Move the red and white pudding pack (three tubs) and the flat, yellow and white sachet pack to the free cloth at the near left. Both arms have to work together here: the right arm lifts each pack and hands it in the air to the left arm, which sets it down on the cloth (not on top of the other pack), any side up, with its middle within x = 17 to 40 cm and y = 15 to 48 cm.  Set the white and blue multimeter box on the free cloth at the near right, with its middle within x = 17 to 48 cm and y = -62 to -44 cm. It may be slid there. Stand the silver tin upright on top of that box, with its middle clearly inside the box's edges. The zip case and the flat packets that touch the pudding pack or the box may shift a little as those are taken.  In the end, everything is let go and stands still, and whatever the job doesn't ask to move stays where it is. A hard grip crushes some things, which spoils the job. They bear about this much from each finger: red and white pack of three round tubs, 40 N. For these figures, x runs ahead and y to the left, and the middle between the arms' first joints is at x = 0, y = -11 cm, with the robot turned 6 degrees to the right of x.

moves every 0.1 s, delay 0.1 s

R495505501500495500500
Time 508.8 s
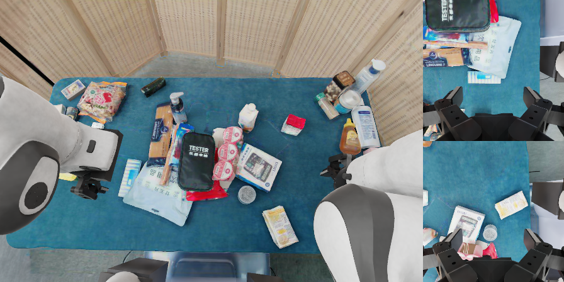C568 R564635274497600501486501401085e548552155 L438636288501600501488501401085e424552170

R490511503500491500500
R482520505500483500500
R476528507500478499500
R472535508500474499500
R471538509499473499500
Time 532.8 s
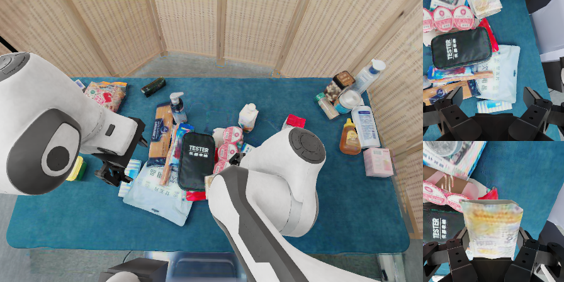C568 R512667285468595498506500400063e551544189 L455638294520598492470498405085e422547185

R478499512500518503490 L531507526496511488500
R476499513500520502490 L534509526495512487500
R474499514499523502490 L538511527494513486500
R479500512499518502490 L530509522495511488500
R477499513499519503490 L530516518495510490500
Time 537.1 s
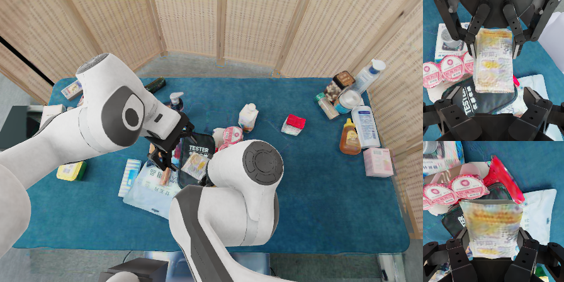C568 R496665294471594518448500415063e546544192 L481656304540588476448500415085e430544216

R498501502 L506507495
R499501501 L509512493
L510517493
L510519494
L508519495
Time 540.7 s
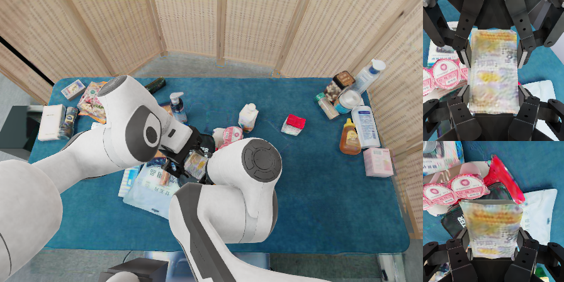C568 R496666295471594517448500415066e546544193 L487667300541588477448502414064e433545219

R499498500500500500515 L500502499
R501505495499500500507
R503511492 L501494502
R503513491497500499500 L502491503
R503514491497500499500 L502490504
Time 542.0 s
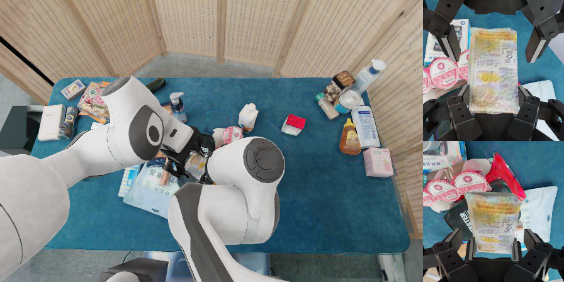C568 R496662295471594518448500415083e546544190 L487669300540588476448500414064e434545221

R523474490495510506491 L457496506500494500490
R520485490494512508500 L446497503500493500490
R515497490493513509500 L441499498500493501490
R509502491494511508500 L453499492500496501490
R508506492493511508500 L456500483500496501490
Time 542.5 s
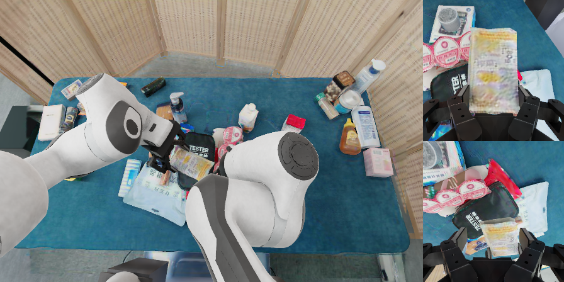C568 R502655294466592517440493420073e549544182 L476669304543588479456500410064e432545221

R507507493493511509500 L458501477500496501490
R508507493492512510500 L453503472500496501490
R506506494494510508500 L460502475501497501490
R506507495494510508500 L459502472501496501490
R506508496494510509500 L459503470502496501490
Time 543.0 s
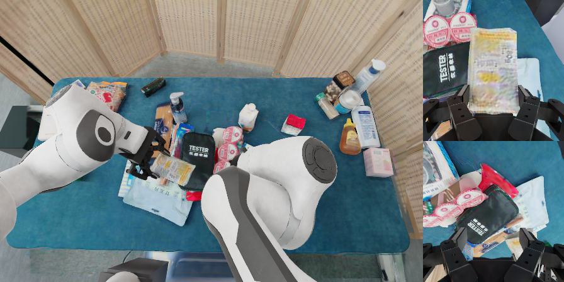C568 R506658292459590516431481430073e550544182 L460671300545587481463499407064e427544216

R507509496493511510500 L456504467502495502490
R505508496494509508500 L463504471502496502490
R505509497494509508500 L462504471503495502490
R505509497494509509500 L461505471503495502490
R506511497493511510500 L457507469503495502490
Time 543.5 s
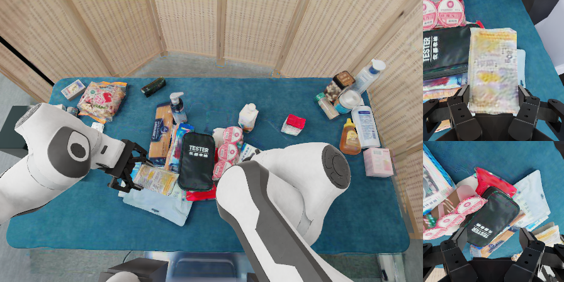C568 R510660292454587517424471441073e551544183 L448673292546587483469498405064e424544209

R505509498494508509500 L464506473503496502490
R505510498494508509500 L463506472503496502490
R505510498494509509500 L463506471503495502490
R506511498494510510500 L459508469503494502490
R505509499495508508500 L466506474503495502490
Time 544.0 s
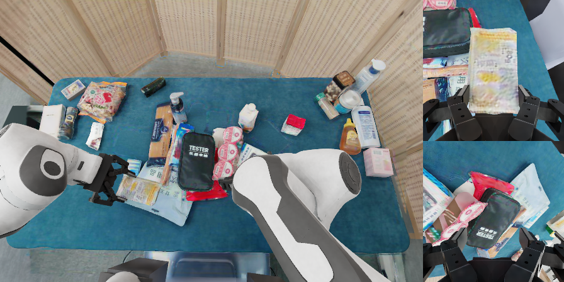C568 R513663291448583517421460454073e552544185 L435675284547587486476497403064e421544201

R506509499495508509500 L465507473503496502490
R506509499494509509500 L464507472503496502490
R507510499494510511500 L460509470503495502490
R506509499495508509500 L467507474503496502490
R507510499495508509500 L467507473503495502490
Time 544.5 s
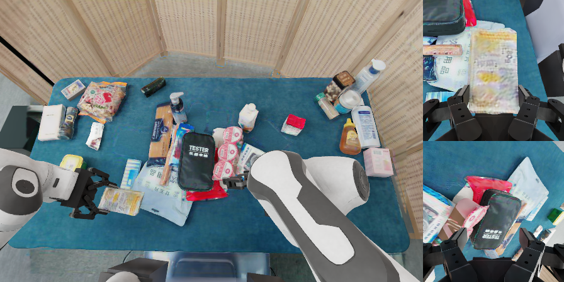C568 R516666291442579519420450467073e553544187 L422678275548587490484498401064e420545195

R507510500495509509500 L466507473503495502490
R508510500494511510500 L462509470502495502490
R506509500495508509500 L469508475502496502490
R507509500495509509500 L468508474502496502490
R507509500495509510500 L467508473502496502490
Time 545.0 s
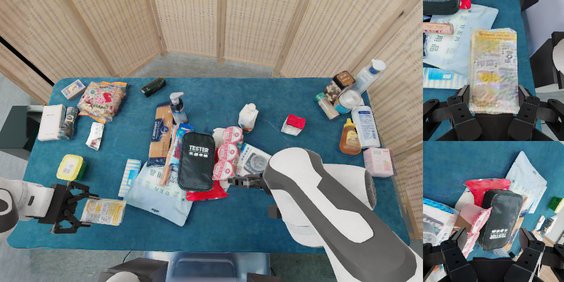C568 R519669290438576521421442479073e553544190 L410680268548588494491498400064e420545192

R508510500495511511500 L463510470502495502490
R507509500496508509500 L470509474501496501490
R508510500496509509500 L471516475501496501490
R509510501495511510500 L472524475500497501490
R508510501495512511500 L472529475499497502490
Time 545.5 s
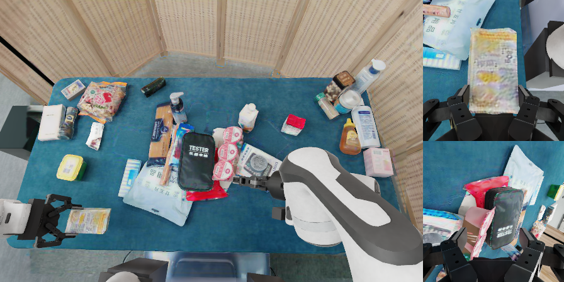C568 R522672290434571525426433494073e554544193 L398682260549587500499501400064e420546191

R509512501494513512500 L476539478498499502490
R510514501493515514500 L481547483
R507512502494512511500 L487542489
R506514503494513511500 L491546492497502502490
R503515504494513511500 L492547494497502503490
